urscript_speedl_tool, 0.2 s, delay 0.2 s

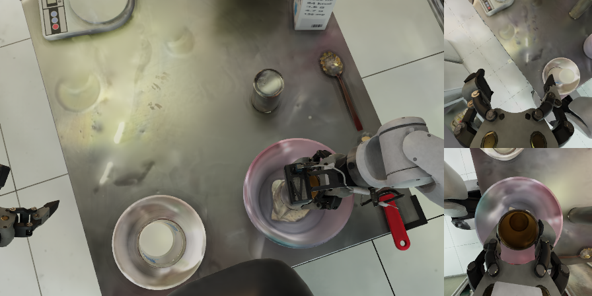R 154 1015 192, -57 82 -8, -15 -1 99, 70. L -340 908 162, 19 71 68, 96 1 -28, 112. Camera 1159, 0 97 26, 100 0 0

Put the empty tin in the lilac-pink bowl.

speedl(in_tool([-0.027, 0.001, 0.036, 0.00, 0.00, 0.00]), a=5) # right
rq_move(192) # right
speedl(in_tool([0.000, 0.000, 0.000, 0.00, 0.00, 0.00]), a=5) # left
rq_move(17) # left
